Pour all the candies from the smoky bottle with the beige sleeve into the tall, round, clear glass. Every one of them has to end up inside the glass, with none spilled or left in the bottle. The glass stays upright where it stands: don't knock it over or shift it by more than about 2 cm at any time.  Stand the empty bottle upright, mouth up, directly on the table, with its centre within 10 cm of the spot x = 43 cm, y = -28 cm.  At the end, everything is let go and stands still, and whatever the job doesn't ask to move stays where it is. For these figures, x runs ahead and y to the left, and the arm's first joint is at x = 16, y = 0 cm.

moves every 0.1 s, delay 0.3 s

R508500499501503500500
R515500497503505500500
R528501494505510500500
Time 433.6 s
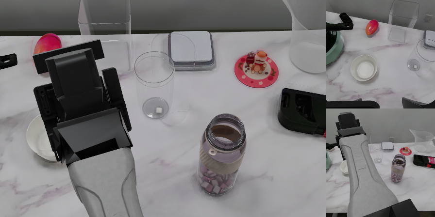C554 R467650349477566571595499532072

R541505491506515500500
R537510493503514499500
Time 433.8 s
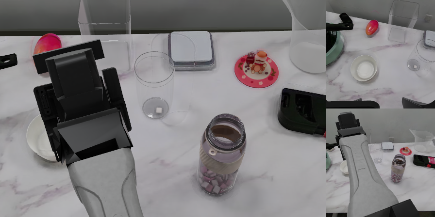C554 R468649349477566572595499532072

R538511494503515499500
R539511495504515500500
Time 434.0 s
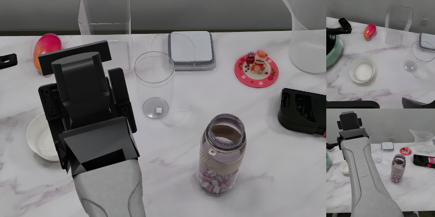C554 R471647348479562576596499528072

R540512493504516500500
R543510492505517500500
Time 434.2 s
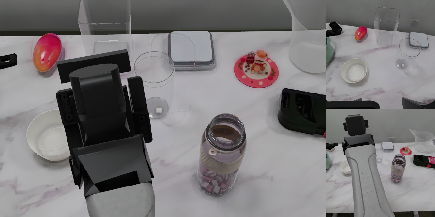C554 R478647347485559579598498521072

R542508493506517500500
R540510494505516500500
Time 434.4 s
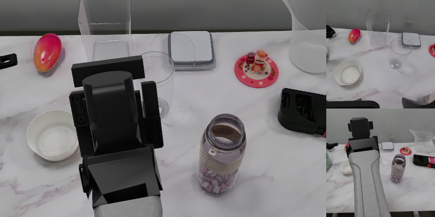C554 R484648346491557582599497513072

R541511493504516500500
R542511493505516500500
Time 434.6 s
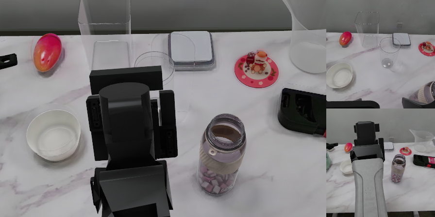C554 R490647344497553585600497505072

R539511494504514500500
R533511494504512501500
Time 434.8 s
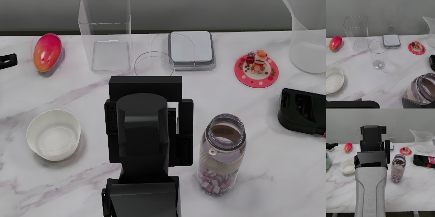C554 R497647343505550587600497496072

R526510496503509501500
R522510497502507501500
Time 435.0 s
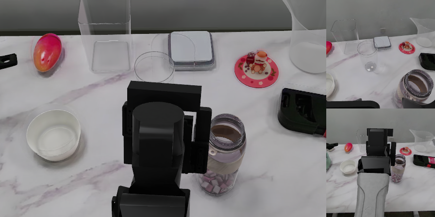C554 R504648341514546588599497486072

R517511497501505501500
R514511498501504501500
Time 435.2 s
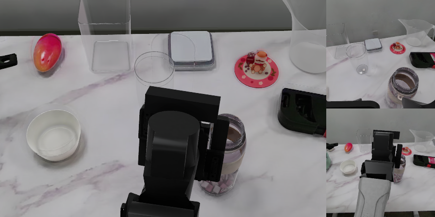C554 R510648340521543588598498478072

R508512499
R506512499499502501500
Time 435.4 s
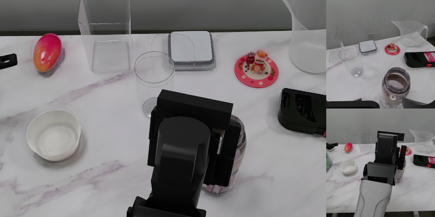C554 R514647339525541588596499473072

R506512499
R508513498499502501500
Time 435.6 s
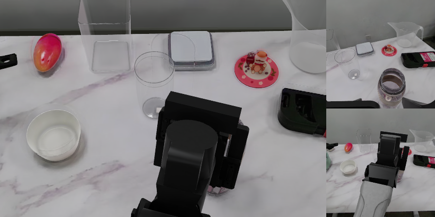C554 R516647339527540588596499470072

R509514497499503501500
R508514497499503501500
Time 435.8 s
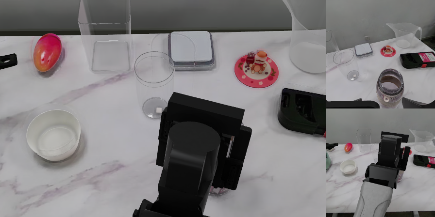C554 R517647339528539588595500470072

R505513498
R503512499
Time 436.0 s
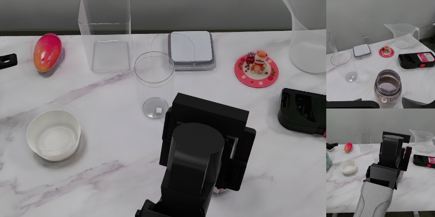C554 R518647339530538588595500468072

R501513500
R501513500497500501500
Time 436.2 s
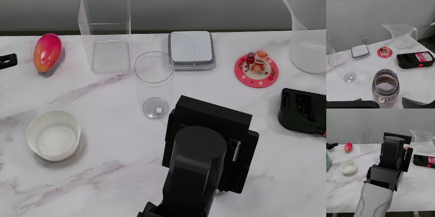C554 R519647338531537587594500466072

R501514499497500501500
R501514499497500501500
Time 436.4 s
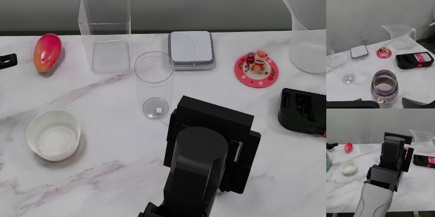C554 R520647338532537587594500466072

R500514499497500501500
R500514499497500501500
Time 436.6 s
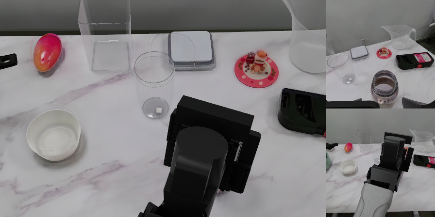C554 R520647338532536588594500466072

R500515499496500501500
R500515499496500502500
R500514499496500502500
R500514499496500501500
R500514499496500501500
R500514499496500501500
R500514499496500502500
R500514499496500502500
R500514499497500501500
R500514499497500501500
R500514499497500501500
R500511499497500501500
R501509499
R501508499
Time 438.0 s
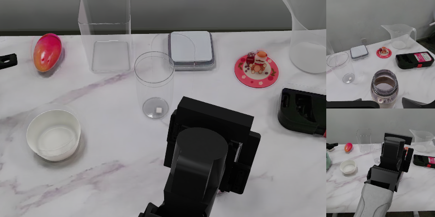C554 R520648338532537587594500466072

R500508499
R500508499
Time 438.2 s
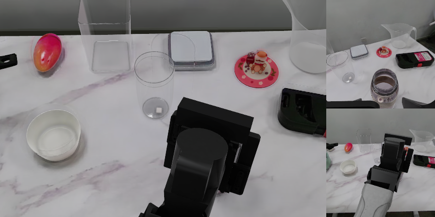C554 R520648338532537587594500466072

R500508499
R500508499
R503510503501500500500
R505512507503500499500
R509514516509500497500
R512510524515500495500
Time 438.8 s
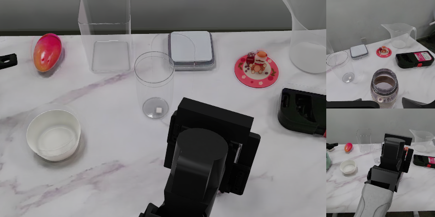C554 R520649338532537587594500466072

R510502521514500495500
R510496523516500494500
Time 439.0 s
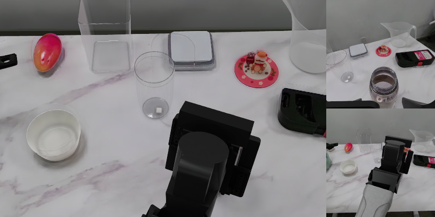C554 R521652339532537587594500465072

R509489523517500494500
R509491522517500494500
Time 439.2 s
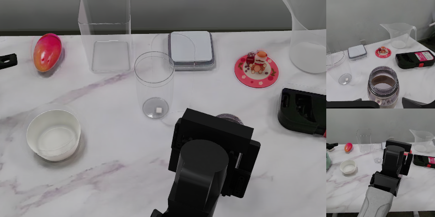C554 R522657341533533588594501465072

R508494520514500495500
R508492517513500495500
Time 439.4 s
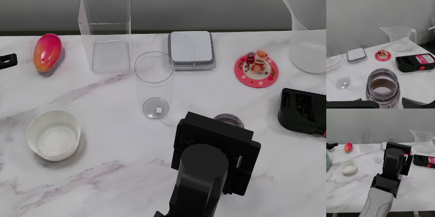C554 R524657344534526590593501465072

R507490515512500495500
R506491512510500496500
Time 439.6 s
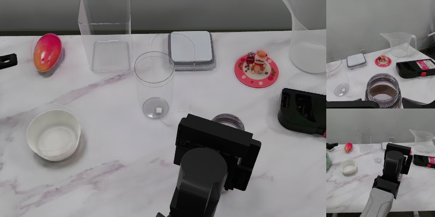C554 R525658347535520592594501465072

R505492510509500496500
R504494510508501497500
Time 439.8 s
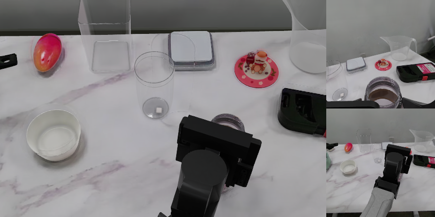C554 R526658350535515592593501464072

R504497510508501497500
R503498507506501498500
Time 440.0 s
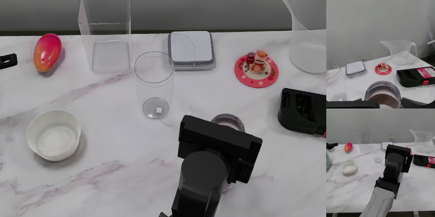C554 R526657351535510593593501464072

R502498504504500498500
R502496501503500499500
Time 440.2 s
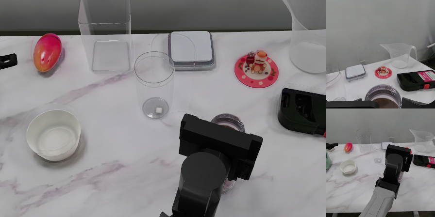C554 R527657353535506593593501464072

R501497501
hold
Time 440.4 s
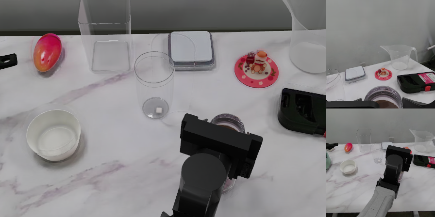C554 R527657354535504593593501464072

hold
R501502500
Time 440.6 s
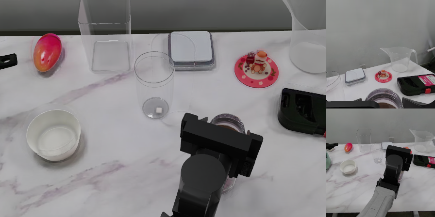C554 R528656354535502593593501464072

R501503500
R501503500
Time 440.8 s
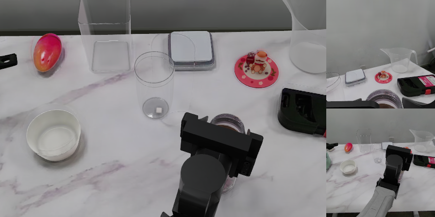C554 R528656354535501593593501464072

R501503500
R501503500
R501503500
R501503500
R501503500
R500502499
R500501499
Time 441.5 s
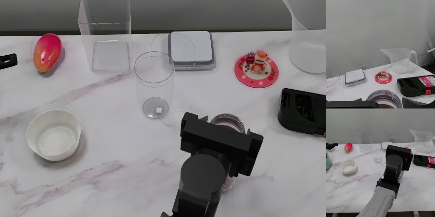C554 R528656354536501593593501464072

hold
hold
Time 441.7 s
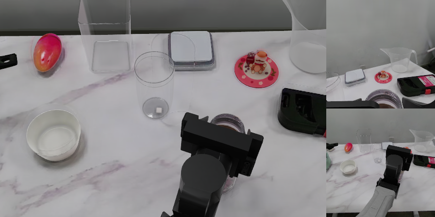C554 R528656354536502593593501464072

hold
R500500500500500500460
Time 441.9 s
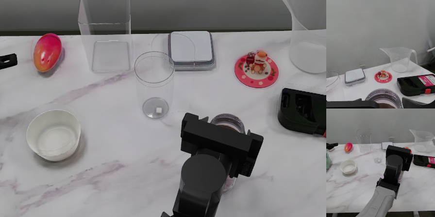C554 R528656354536502593593501464072

R500500500500500500460
R500500500500500500460
R500500500500501500460
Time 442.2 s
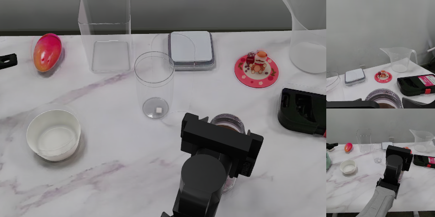C554 R528656354536502593593501464069

R500500500500501500460
R500491500
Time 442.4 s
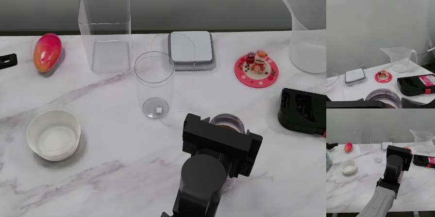C554 R528656354536502593593501464066

R499483500
R499471501498499498490
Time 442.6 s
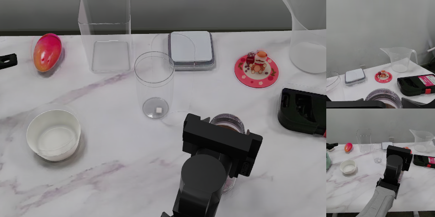C554 R528656354536502593593501464066

R499459502497498496490
R498457505495495490490
R496459506493492485490
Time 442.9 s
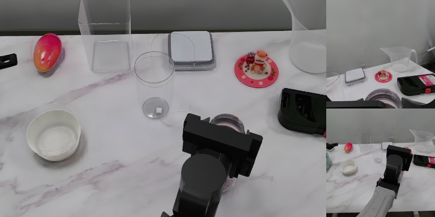C554 R528656354536503593593501464066

R493471508490489482490
R492481510487488480490
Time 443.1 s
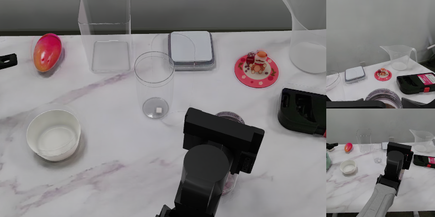C554 R528653355535507593594499465066

R490488515486487480490
R488491518486487479490
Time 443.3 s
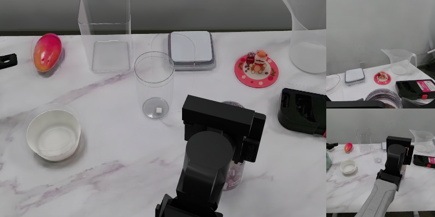C554 R528648356533508594594492468066

R484489522486486478490
R483486524487486478490
